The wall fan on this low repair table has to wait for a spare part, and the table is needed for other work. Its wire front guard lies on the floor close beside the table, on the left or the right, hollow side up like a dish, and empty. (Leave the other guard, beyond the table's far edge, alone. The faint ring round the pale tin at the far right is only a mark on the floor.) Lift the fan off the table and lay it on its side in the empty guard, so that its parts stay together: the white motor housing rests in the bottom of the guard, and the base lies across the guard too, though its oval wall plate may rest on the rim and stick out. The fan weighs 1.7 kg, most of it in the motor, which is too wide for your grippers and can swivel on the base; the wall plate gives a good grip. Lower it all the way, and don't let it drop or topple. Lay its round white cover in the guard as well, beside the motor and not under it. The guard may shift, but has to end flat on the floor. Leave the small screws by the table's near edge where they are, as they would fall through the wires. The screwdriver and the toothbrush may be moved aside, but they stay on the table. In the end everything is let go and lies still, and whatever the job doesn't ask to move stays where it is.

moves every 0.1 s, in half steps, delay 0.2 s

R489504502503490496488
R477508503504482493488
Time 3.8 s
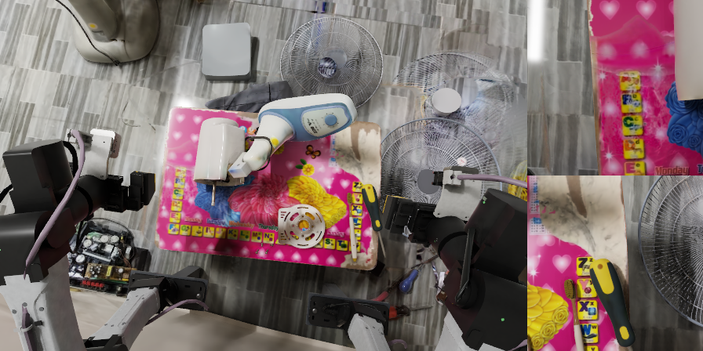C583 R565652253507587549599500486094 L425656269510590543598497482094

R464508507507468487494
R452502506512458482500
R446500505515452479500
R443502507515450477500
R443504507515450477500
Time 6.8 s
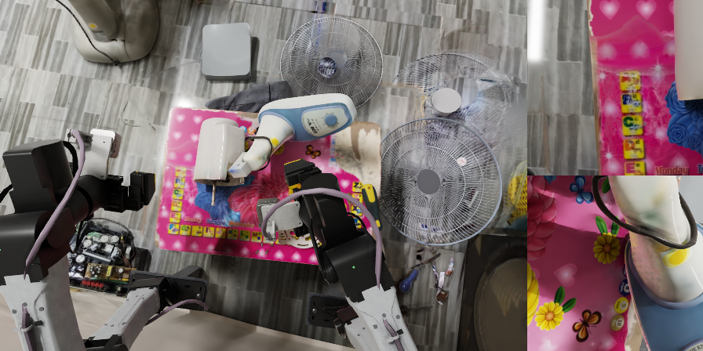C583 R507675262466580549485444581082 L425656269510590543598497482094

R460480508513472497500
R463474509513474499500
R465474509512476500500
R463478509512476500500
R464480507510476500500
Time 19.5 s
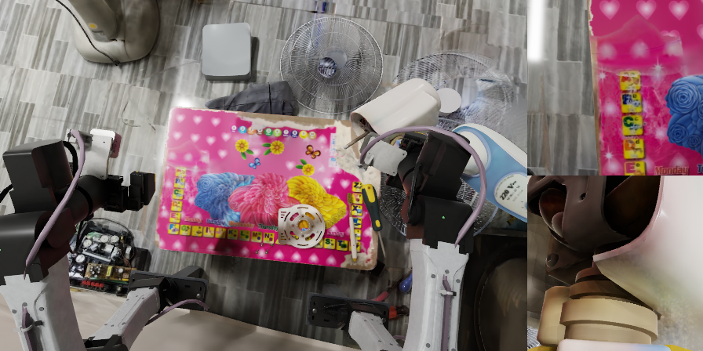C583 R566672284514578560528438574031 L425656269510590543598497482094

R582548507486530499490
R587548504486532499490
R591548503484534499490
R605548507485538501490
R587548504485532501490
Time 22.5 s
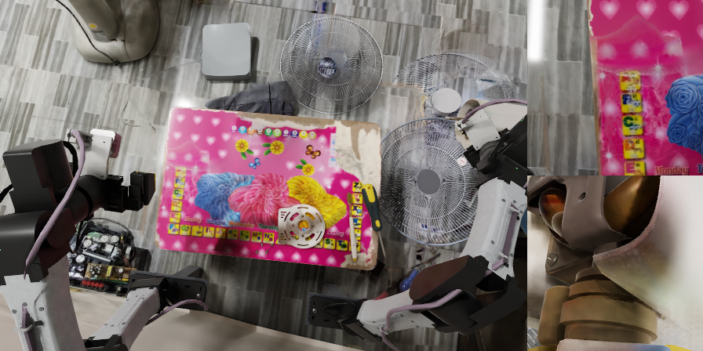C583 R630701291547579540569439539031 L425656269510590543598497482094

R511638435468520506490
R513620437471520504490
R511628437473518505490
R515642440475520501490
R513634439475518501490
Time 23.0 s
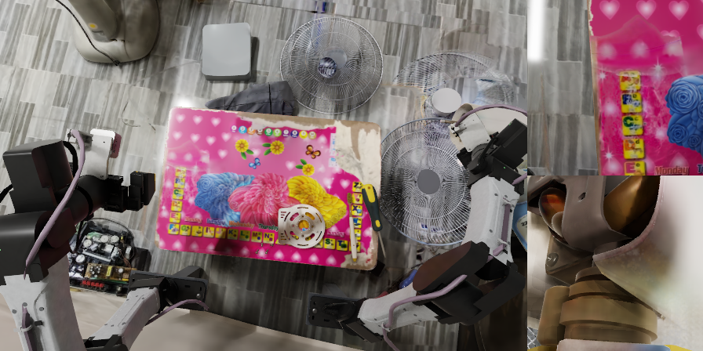C583 R632712291547579539570439538031 L425656269510590543598497482094

R506654432470520506490
R501640427468518508490
R502622429470518506490
R502628429471518504490
R506642434475518501490
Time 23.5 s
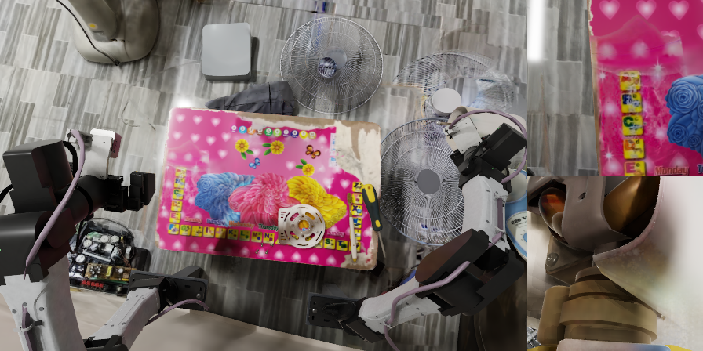C583 R633722292548578540570439537031 L425656269510590543598497482094

R505632436475518501490
R497622426470518506490
R492638419468518508490
R495624423470518506490
R497614424471518504490
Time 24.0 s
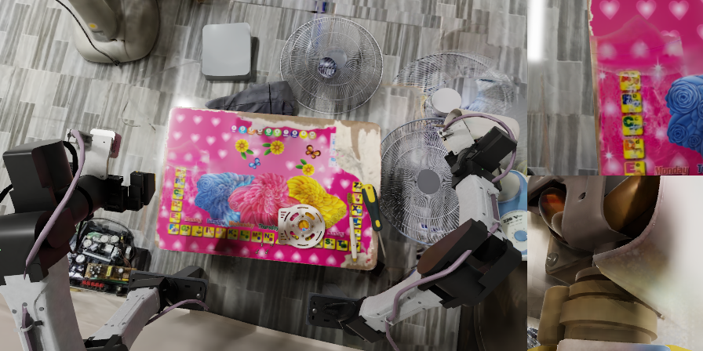C583 R634730293549578540570438536031 L425656269510590543598497482094

R496630422471518504490
R497648426473518503490
R495640423473518505490
R489624416468516508490
R487634414468516508490
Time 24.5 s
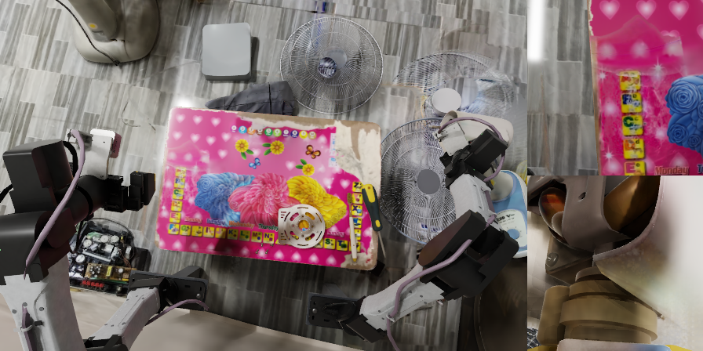C583 R635738294550577541569437535031 L425656269510590543598497482094

R490618418473516505490
R492608421473516505490
R490624418473516505490
R490618418473516505490
R488642418473516505490
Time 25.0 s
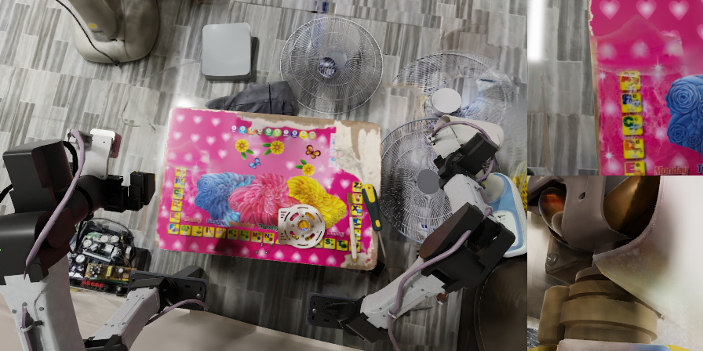C583 R634745293549578540570438536031 L425656269510590543598497482094

R487630414470516506490
R487616416470516506490
R487622414470516506490
R492628419473516505490
R492636421475516503490
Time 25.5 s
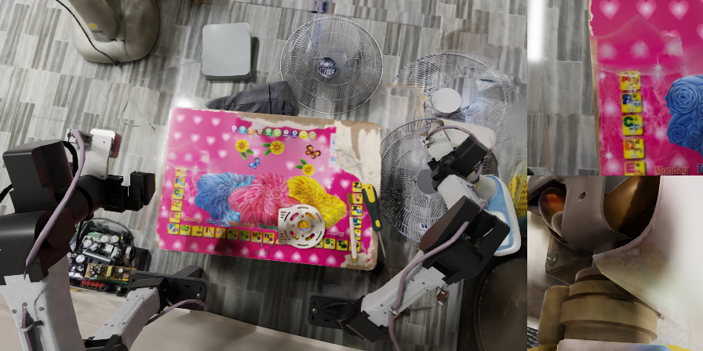C583 R634754293548578539570439536031 L425656269510590543598497482094

R492622421473516505490
R494610423473516503490
R498596430477516501490
R505584438480516498490
R506576440482516498490
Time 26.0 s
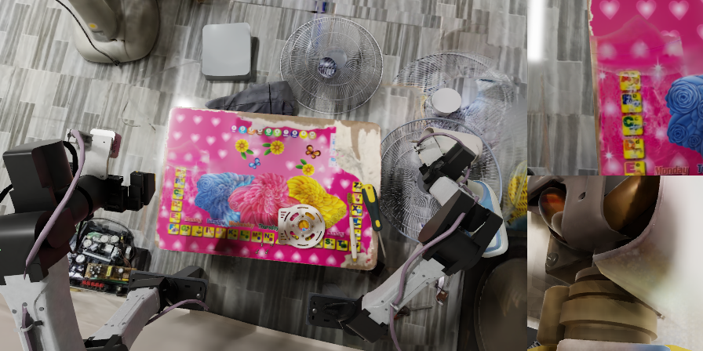C583 R632766290546581536572442538031 L425656269510590543598497482094

R506572440480516498490
R505574438480516498490
R503578435480516498490
R500576431478516499490
R499580428477516501490
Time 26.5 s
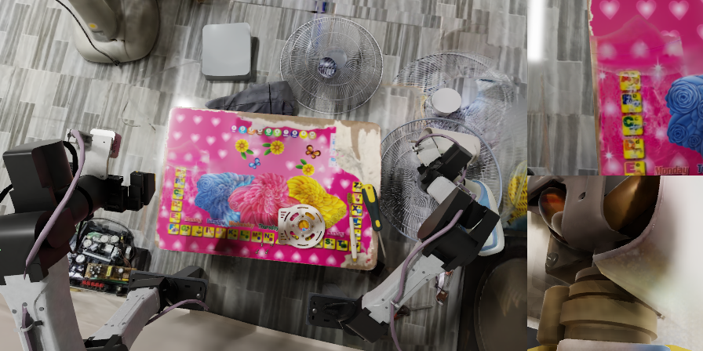C583 R633770291547580537571440537031 L425656269510590543598497482094

R499580428477516501490
R498578430478516499490
R498572430478516499490
R498566430480516500490
R500560433480516500490
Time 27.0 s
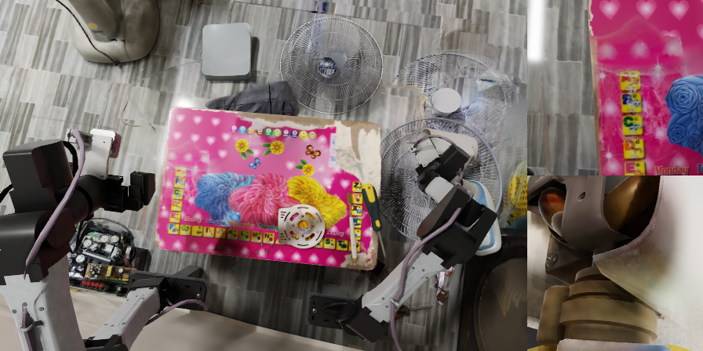C583 R633773291547580537571441538031 L425656269510590543598497482094

R500560433480516500490
R500560433480516500490
R499556434480516500490
R500546441482514498490
R500530453484512497490
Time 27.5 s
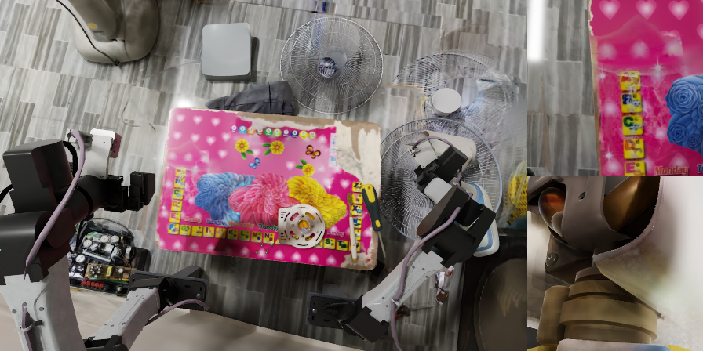C583 R633776289547581535572442538031 L425656269510590543598497482094

R496528460488508500490
R490526467489506502490
R488524471489502502490
R487524473489502502490
R487522475489500504490
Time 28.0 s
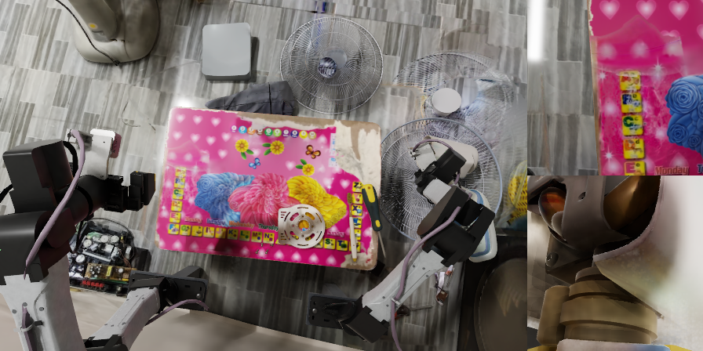C583 R634777286551580531572441536031 L425656269510590543598497482094

R489522475489500504490
R489522475491500504490
R492516482493500503540
R493512486493500503540
R477494483497498505533
R442486492503490517500
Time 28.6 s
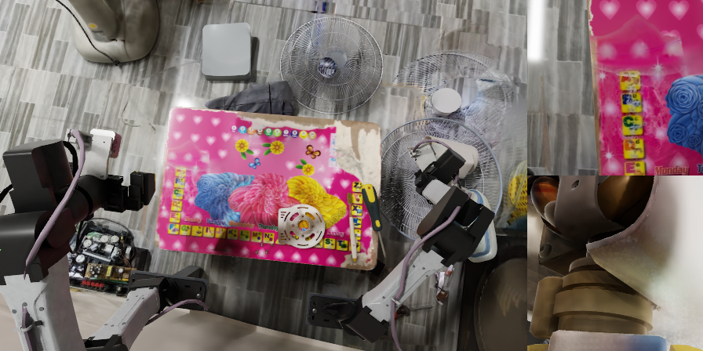C583 R637776285556579527570438535054 L425656269510590543598497482094

R413464494507490526500
R398450497512490533500
R401444504517500544500
R403450517524506552500
R405462523529510559500
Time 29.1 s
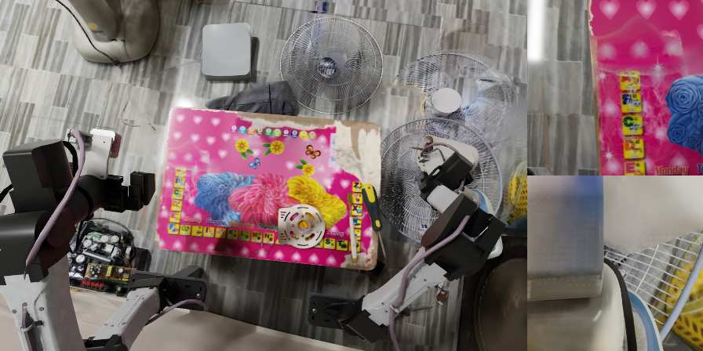C583 R636762276561577520570436532072 L425656269510590543598497482094

R401472524530510563500
R399474526531512566500
R402468529535514567500
R410458532537516567500
R413452537537518567500
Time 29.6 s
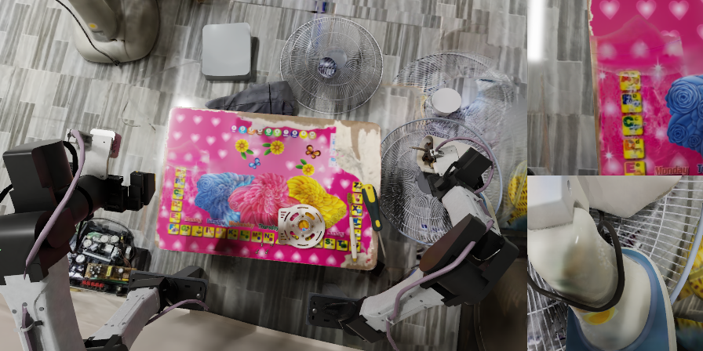C583 R630745273551584517583446516072 L425656269510590543598497482094

R416444542540520565500
R420442539540522565500
R421442537540522565500
R419440536537522567500
R417440536537522567500
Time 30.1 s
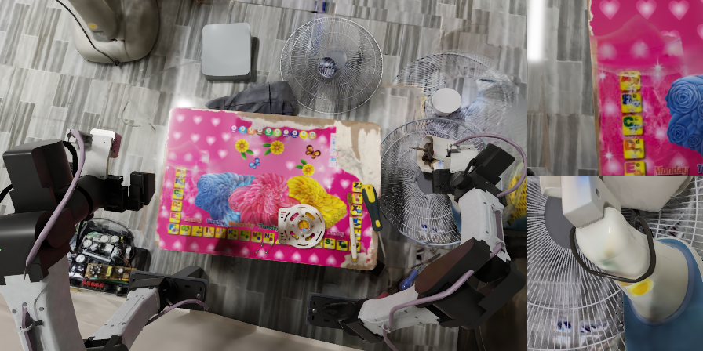C583 R624729272536591519593464494072 L425656269510590543598497482094

R417438538537522567500
R426462540533512556500
R435486540529504547500
R435508536522498543500
R436516532516494540500
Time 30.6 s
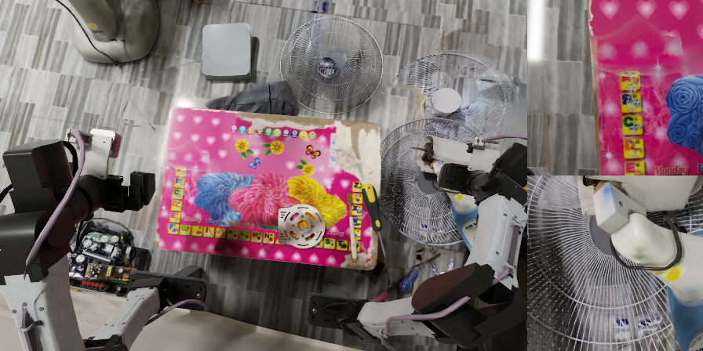C583 R620715272525593526595481475072 L425656269510590543598497482094

R438516532517492538500
R441516531515492538500
R444514531515492534500
R453514531514490530500
R457516528513490525500
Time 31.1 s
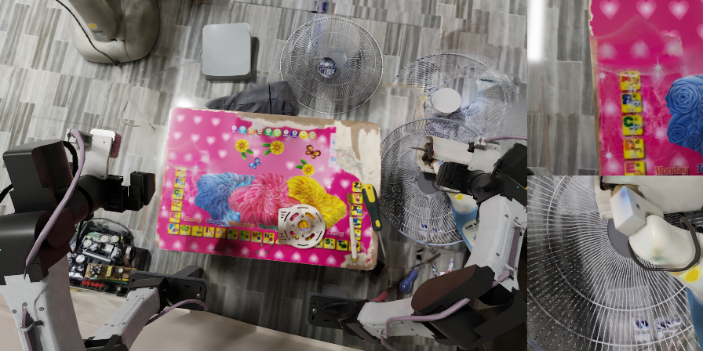C583 R618715273521594528595487472072 L425656269510590543598497482094

R465514523510490520500
R470512518508492518500
R479506514507494514500
R485502511506496509500
R492500507503498505500
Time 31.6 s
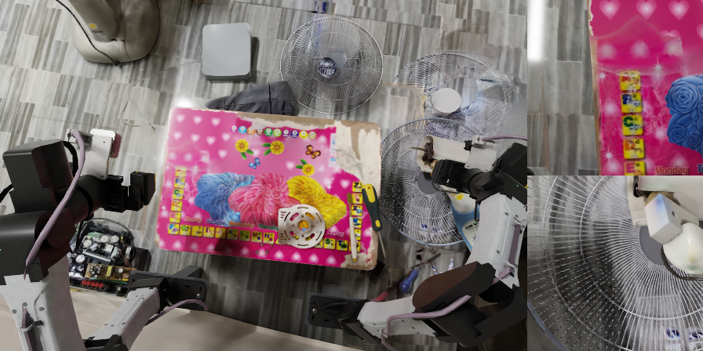C583 R614716275511594532596497473072 L425656269510590543598497482094

R495500503
hold
hold
hold
R480480488498502498500
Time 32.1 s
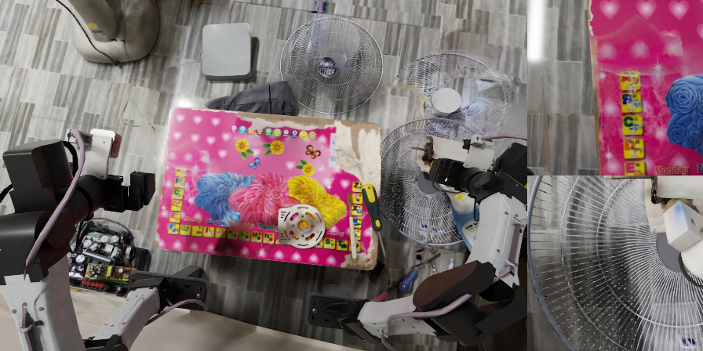C583 R612716276508594534597501474072 L425656269510590543598497482094

R459460479498506500500
R437450469500510498500
R424444464503512496500
R423450459501514494500
R421468457499516496500
R420484451496516497500
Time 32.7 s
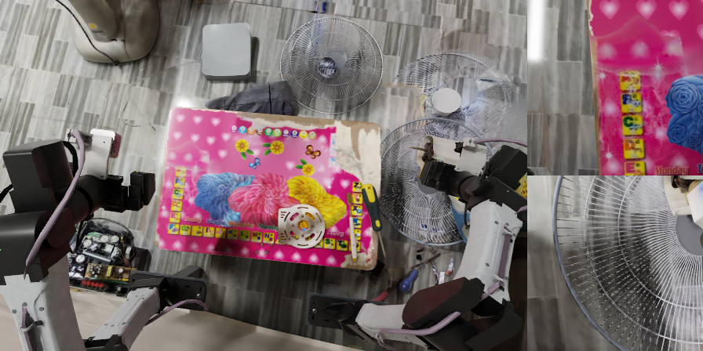C583 R603711273507594534596503471072 L425656269510590543598497482094

R421492449496518497500
R423494449498520498500
R424496452499520496500
R426496452501520496500
R428498452501520494500
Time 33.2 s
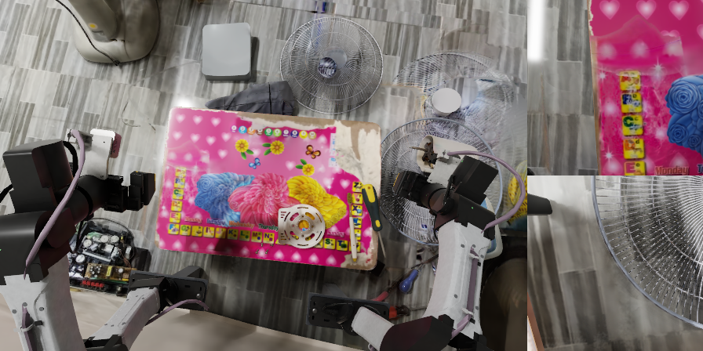C583 R585708265508594532593504464072 L425656269510590543598497482094

R428500452501522494500
R428502452501522494500
R430502453501524496500
R433504449499524496500
R433506447499524496500
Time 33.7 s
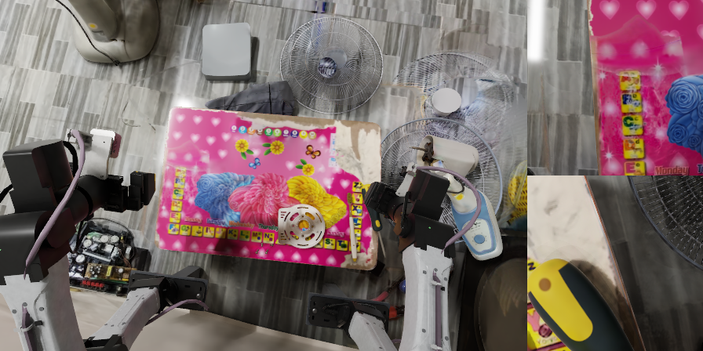C583 R567707258510594532590504458072 L425656269510590543598497482094

R435508448499524494500
R437508448499526494500
R439508449501528494500
R441508449501528494500
R443510451503528495500
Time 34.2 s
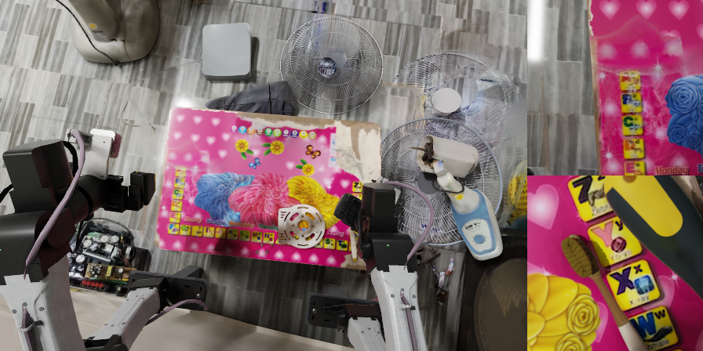C583 R550707250512595529587504451072 L425656269510590543598497482094

R444512454503528495500
R444514454506530493500
R446514454506530493500
R453516460506530493500
R476514470506526493500
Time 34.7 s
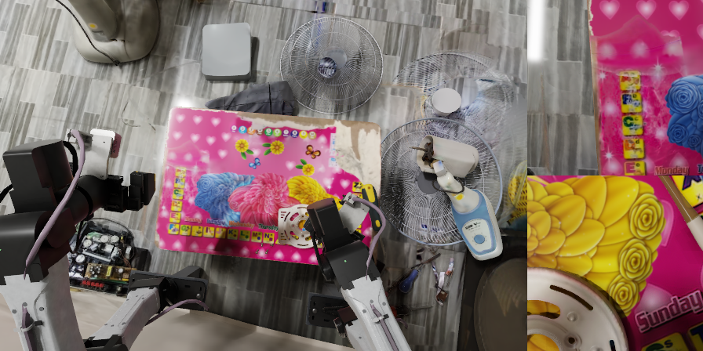C583 R532708242514595527583503444072 L425656269510590543598497482094

R484512478506524493500
R485508483508518493500
R483508484506514493500
R486504489508512493500
R491502492508512493500
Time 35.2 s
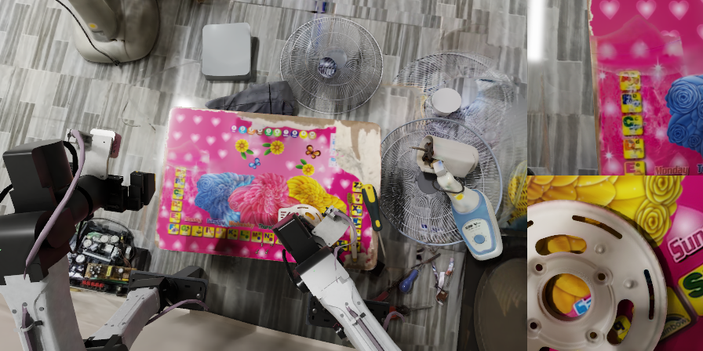C583 R523711236517595525577503436072 L425656269510590543598497482094

R494498499509510494500
R494496501509508494500
R493494503509506496500
R494494501509506496500
R496494501509504496500
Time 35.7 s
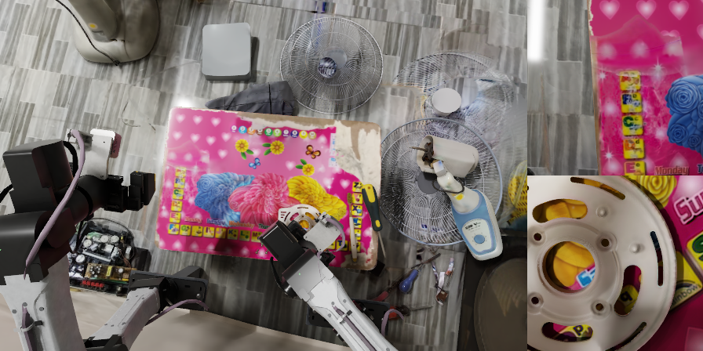C583 R519713233519595523574502432072 L425656269510590543598497482094

R499494504508504493500
R505494507508502493500
R507494508509500494500
R509492508509500494500
R509492508509500494500
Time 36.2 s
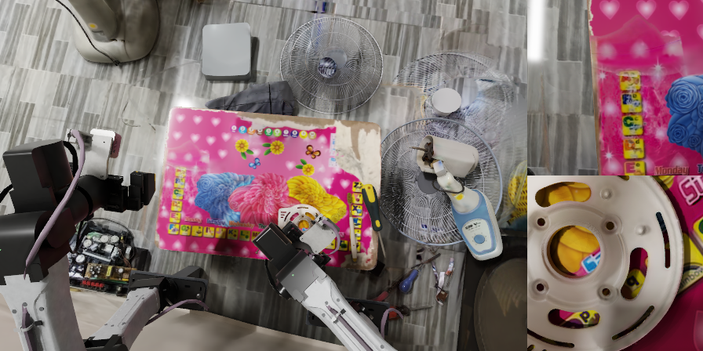C583 R517713232520595523572502430072 L425656269510590543598497482094

R509492508509500494500
R507494508507498495500
R505496505
R504496503
hold
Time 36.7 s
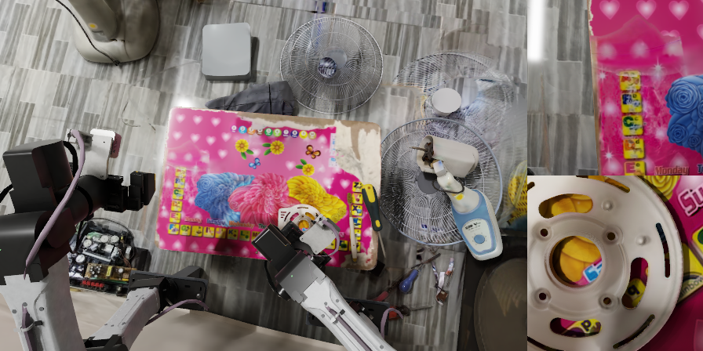C583 R517712233522594525572502430072 L425656269510590543598497482094

hold
hold
hold
hold
hold
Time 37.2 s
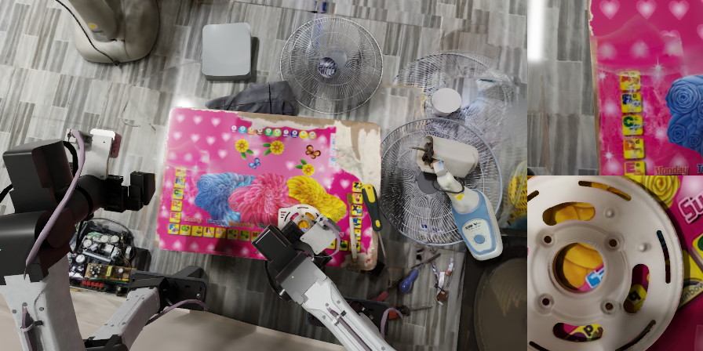C583 R518712234522594527572503430072 L425656269510590543598497482094

hold
hold
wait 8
R516522503
R531542507
R541554509
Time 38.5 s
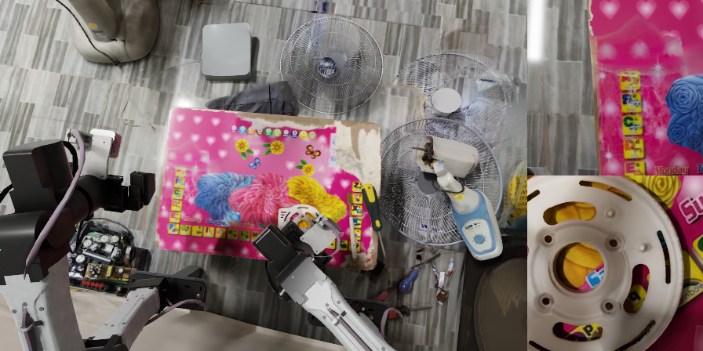C583 R518712234522594527572503431072 L425656269510590543598497482094

R543548509
R535540509
R521524506
R512522502
R505524503
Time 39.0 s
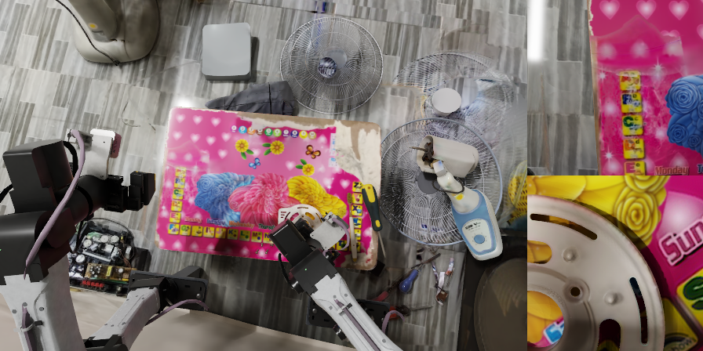C583 R524721235522594527572503431072 L425656269510590543598497482094

R506528501
R506526499
R507526497
R506526499
R506528499
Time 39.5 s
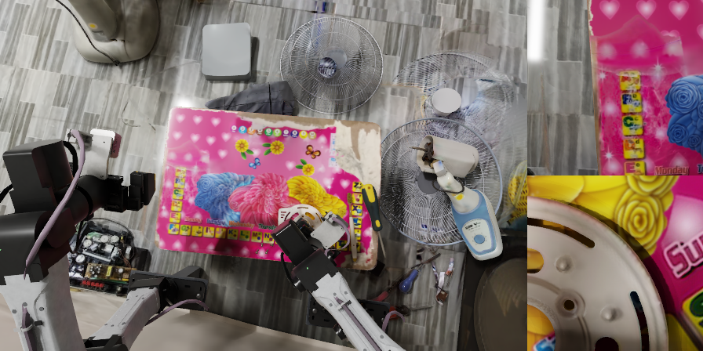C583 R525724235521594528574504432072 L425656269510590543598497482094

R507528497
R507522497
R506516499
R506512499
R506510499
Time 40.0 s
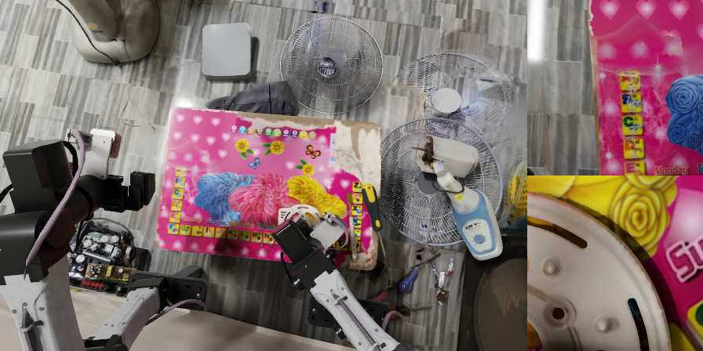C583 R525727235521594528574503432072 L425656269510590543598497482094

R506510499
R506510499
R504508499
R502506498
hold
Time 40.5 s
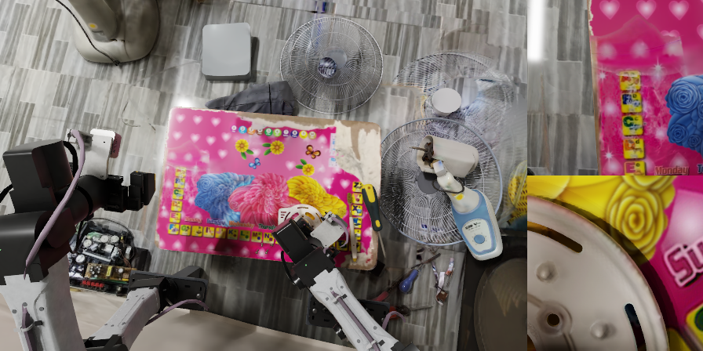C583 R525728235521594527573503432072 L425656269510590543598497482094

hold
hold
hold
R500500500500502500460
R500500500500502500460
R500500500500502500460
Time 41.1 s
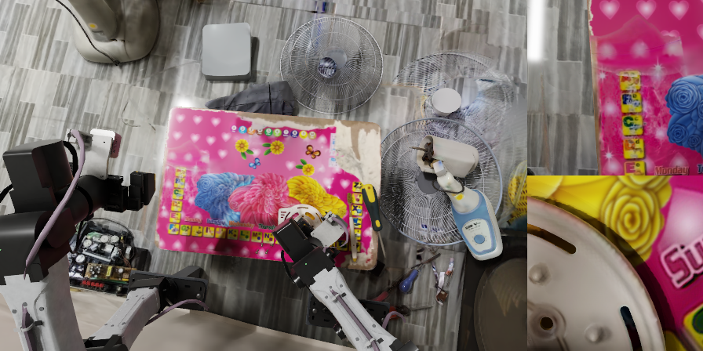C583 R525729235522594526573502432061 L425656269510590543598497482094

R500500500500500500460
R500500500500500500460
R500500500500500500460
hold
hold
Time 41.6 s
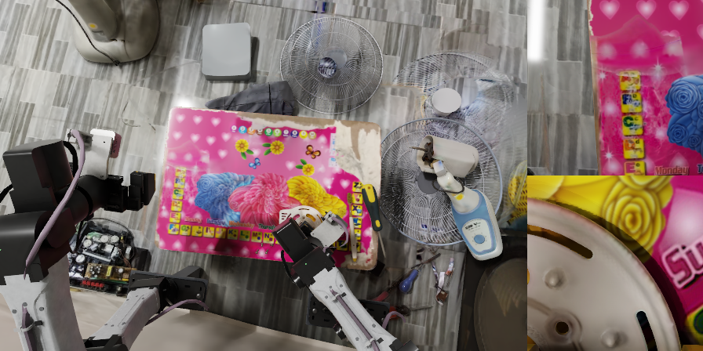C583 R525729235522594526573502431047 L425656269510590543598497482094

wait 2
R500470500
R500442500
R508402510502504502490
R506372532511506508490
R523386546514512511490
R541416547512514511490
R559440541507514506490
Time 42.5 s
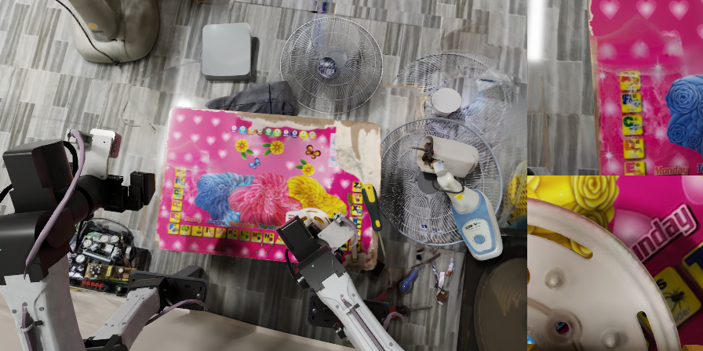C583 R530716234525595521569498428047 L425656269510590543598497482094

R563456540505512505490
R567464542505512505490
R569472541505512505490
R544476534505504503490
R543480538505504503490
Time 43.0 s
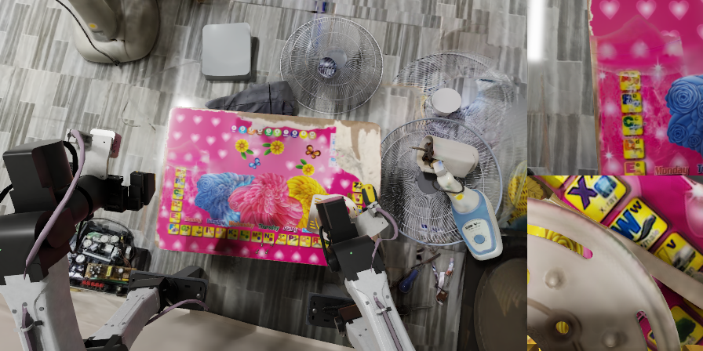C583 R544709240526595517555500417047 L425656269510590543598497482094

R552480544505508505490
R569480551505514503490
R546480542505506503490
R549480541508506502490
R558480545508510502490
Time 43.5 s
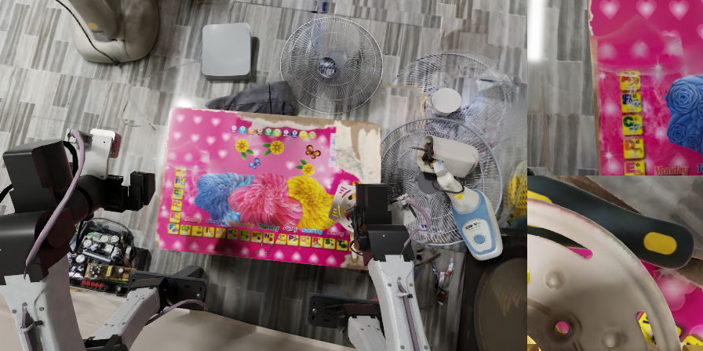C583 R557709245526596512544499410047 L425656269510590543598497482094

R573478550508514502490
R551480541506508501490
R552478544508508502490
R560480547508512502490
R577480551508516502490
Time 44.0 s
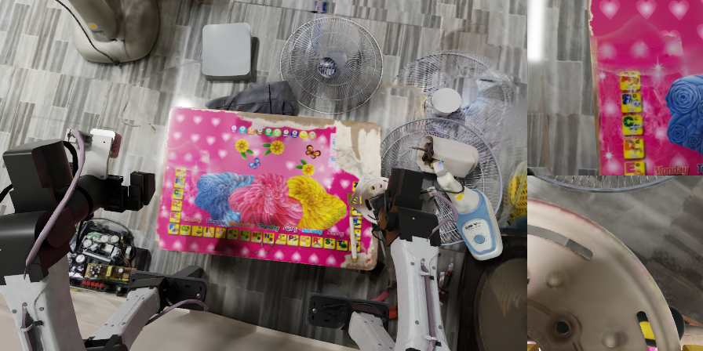C583 R569709250525596508534499406047 L425656269510590543598497482094

R555480542506510499490
R555480542506510499490
R564480546506512499490
R580482547506518501490
R556484534504512501490
